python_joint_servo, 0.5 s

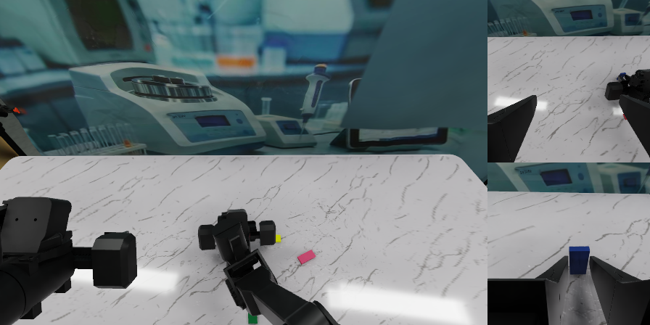R joints 31 131 73 29 23 13, 526 18 32, 90 8 -43, 8 -100 -1, 22. L joints 0 70 74 -45 0 0, 352 220 276, 75 -1 -66, -1 -100 0, 86. Camera 182 -11 619, 69 1 -72, 1 -100 -1
right.servo_j([0.548, 2.281, 1.282, 0.508, 0.408, 0.226])
right.gripper.move(0.022)
left.servo_j([-0.009, 1.226, 1.284, -0.779, 0.004, 0.001])
left.gripper.move(0.086)

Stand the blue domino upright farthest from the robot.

right.servo_j([0.548, 2.283, 1.280, 0.508, 0.408, 0.226])
right.gripper.move(0.025)
